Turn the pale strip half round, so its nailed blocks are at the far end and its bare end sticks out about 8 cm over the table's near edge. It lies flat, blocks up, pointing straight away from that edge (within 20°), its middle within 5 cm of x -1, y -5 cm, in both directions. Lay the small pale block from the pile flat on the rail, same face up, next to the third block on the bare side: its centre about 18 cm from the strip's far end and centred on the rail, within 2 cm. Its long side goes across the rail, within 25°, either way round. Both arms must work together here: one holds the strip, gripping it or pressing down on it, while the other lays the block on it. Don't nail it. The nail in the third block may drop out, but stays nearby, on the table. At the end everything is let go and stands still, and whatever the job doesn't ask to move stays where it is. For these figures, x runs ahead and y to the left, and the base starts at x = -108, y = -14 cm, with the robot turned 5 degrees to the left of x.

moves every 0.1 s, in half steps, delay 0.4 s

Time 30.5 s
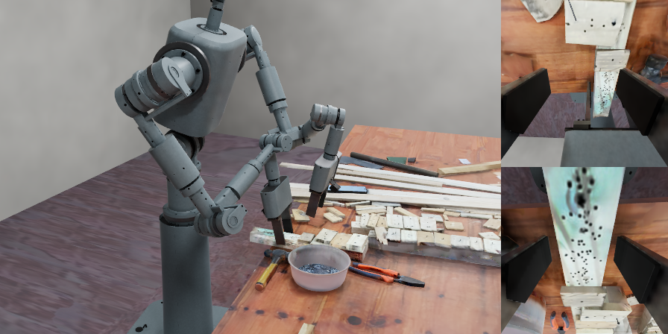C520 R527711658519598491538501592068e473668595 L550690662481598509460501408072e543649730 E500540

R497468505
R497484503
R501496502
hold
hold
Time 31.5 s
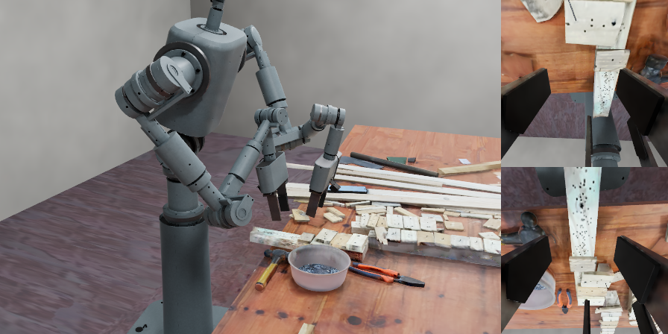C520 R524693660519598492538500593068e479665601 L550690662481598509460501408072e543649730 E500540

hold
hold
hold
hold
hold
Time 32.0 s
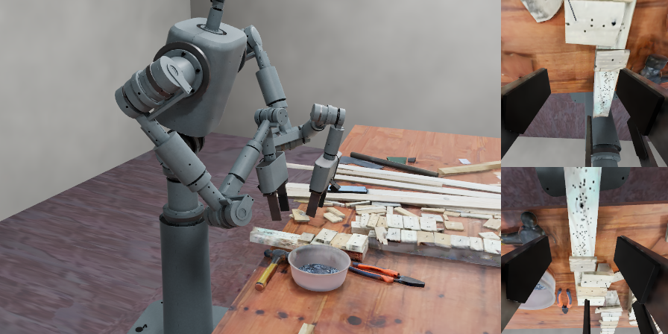C520 R524693660519598492538500593068e479665601 L550690662481598509460501408072e543649730 E500540

done
